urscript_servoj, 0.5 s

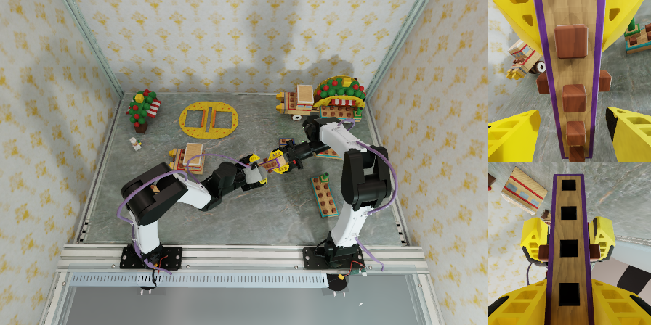R joints 9 106 75 -68 -65 48, 283 -105 155, -22 88 -41, -78 -41 -47, 31. L joints -47 107 38 54 4 30, 295 -63 103, 57 -78 -26, -78 -41 -48, 61. Camera -165 3 954, 49 -1 -87, 0 -100 1
servoj([0.1556, 1.8558, 1.3137, -1.1938, -1.1390, 0.8410]) # right
rq_move(169) # right
servoj([-0.8134, 1.8671, 0.6612, 0.9459, 0.0637, 0.5259]) # left
rq_move(87) # left

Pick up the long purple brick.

servoj([0.1555, 1.8558, 1.3137, -1.1919, -1.1406, 0.8401]) # right
rq_move(255) # right
servoj([-0.8138, 1.8672, 0.6610, 0.9460, 0.0733, 0.5244]) # left
rq_move(255) # left
